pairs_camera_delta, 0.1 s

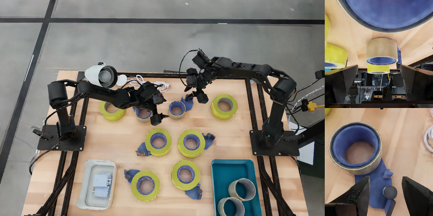R 124 -71 1078, -55 49 67, -27 -87 41, 35. L 14 2 1054, 74 19 64, -13 -90 42, 79. Camera 1040, 0 -42 -91

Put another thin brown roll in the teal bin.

R: position x=+2 y=-1 z=+7 rotation rx=+0.1 ry=+0.1 rz=-0.1 grip=+1 | L: position x=+2 y=-1 z=+5 rotation rx=+0.1 ry=+0.3 rz=+0.0 grip=+1
